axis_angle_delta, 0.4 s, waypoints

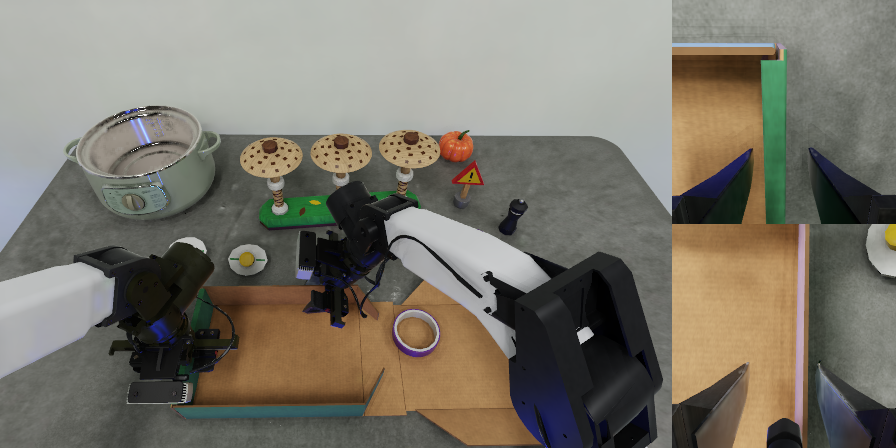R 392 10 43, -3 56 -83, 100 3 -2, 41. L 285 187 26, -1 3 -100, -2 100 3, 34. Camera 73 -34 605, 65 0 -76, 0 -100 0

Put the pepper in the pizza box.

right position: 0.5 -1.9 5.6; rotation: 0.12 -0.31 -0.94 4.7; gripper: 4.2
left position: 0.3 -0.6 7.5; rotation: -0.82 -0.04 0.57 4.2; gripper: 3.4
